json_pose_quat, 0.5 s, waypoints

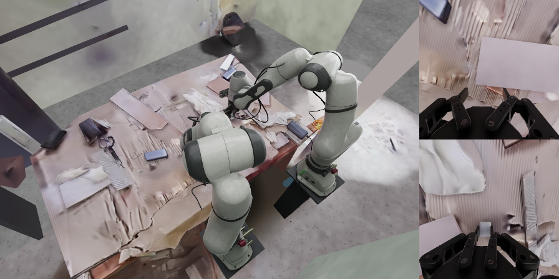R 569 -169 52, 4 1 -100, -9 -100 -2, 30. L 404 143 88, 8 0 -100, 36 -93 3, 88. Camera -126 472 1154, 47 -31 -83, -56 -83 0
{"right": {"position": [0.569, -0.169, 0.052], "rotation": [0.007, -0.999, 0.045, -0.021], "gripper": 0.030}, "left": {"position": [0.404, 0.143, 0.088], "rotation": [0.006, 0.982, 0.184, 0.041], "gripper": 0.088}}

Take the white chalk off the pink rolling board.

{"right": {"position": [0.570, -0.169, 0.038], "rotation": [0.005, -0.999, 0.044, -0.022], "gripper": 0.000}, "left": {"position": [0.386, 0.118, 0.087], "rotation": [0.009, 0.989, 0.141, 0.038]}}
